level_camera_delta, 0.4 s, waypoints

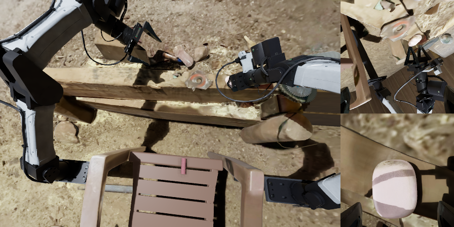R 275 521 339, -13 89 45, 95 -1 30, 73. L -84 396 394, 78 61 -14, 51 -48 71, 92. Camera 564, -3 94 35, 100 4 0

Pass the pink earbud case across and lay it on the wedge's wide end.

R490524516502495502501 L500500500500500500501
